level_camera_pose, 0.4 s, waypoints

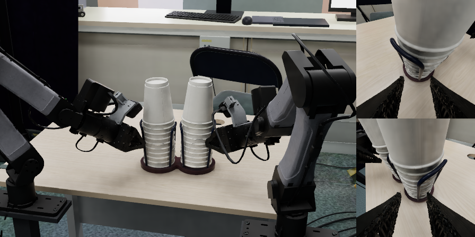R 96 541 1126, -67 46 58, 70 13 70, 48. L -113 551 1150, 65 56 51, 64 -5 -76, 48. Camera 641, 0 39 92, 100 0 0
R524635532433546558570513570048 L472638538565556551564495424048

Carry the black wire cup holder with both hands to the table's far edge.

R523633536436545562572510568047 L476634539569553550561495421047
